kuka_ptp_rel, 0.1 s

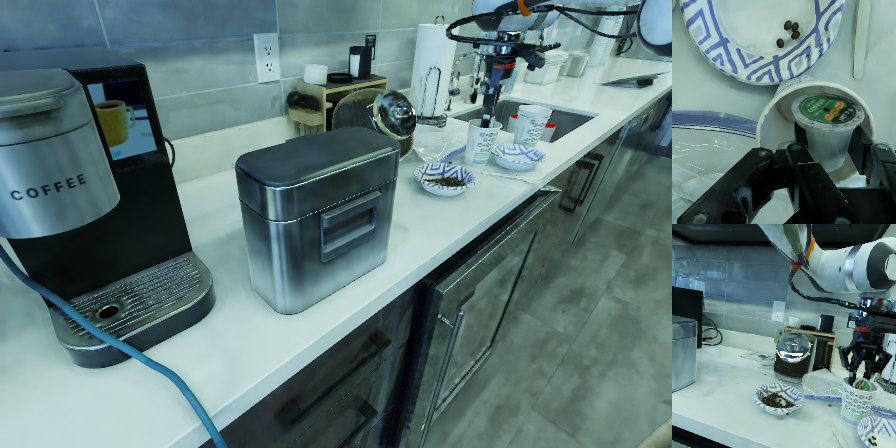R joints -13 52 -10 -51 8 102 -56, 736 -239 122, -3 0 -100, -57 82 2, 35. Camera 85 572 401, 74 -40 -54, -47 -88 2

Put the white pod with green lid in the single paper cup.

PTP_REL {A1 0.17, A2 -0.19, A3 -0.06, A4 -1.24, A5 -0.04, A6 1.25, A7 0.10}
GRIP(0.0)
